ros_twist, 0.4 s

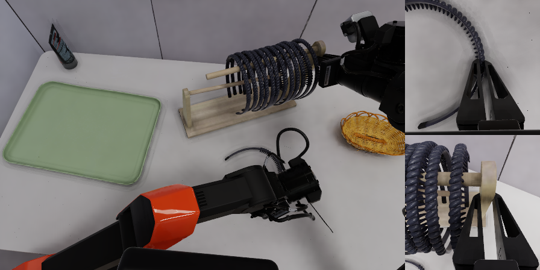R 501 -218 215, 78 36 -51, 42 -91 0, 11. L 247 -151 18, 32 -29 -90, -83 -55 -12, 4. Camera 67 -3 657, 44 5 -89, 11 -99 0

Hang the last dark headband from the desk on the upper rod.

right_twist: {linear: {x: 0.000, y: 0.000, z: 0.000}, angular: {x: 0.00, y: 0.00, z: 0.00}}
right_gripper: {position: 0.000}
left_twist: {linear: {x: -0.011, y: 0.028, z: 0.063}, angular: {x: 0.01, y: 0.00, z: 0.00}}
left_gripper: {position: 0.000}
